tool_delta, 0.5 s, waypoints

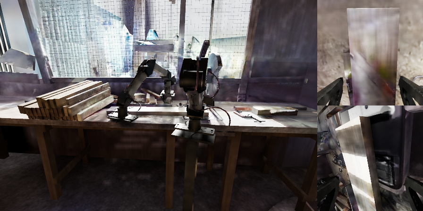R 254 270 946, 16 74 66, -18 68 -71, 90. L 84 322 1331, 6 97 23, 97 -1 -23, 73. Camera 356, 0 27 96, 100 0 0

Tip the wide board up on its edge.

R500500500500500500500 L498505445494499512502
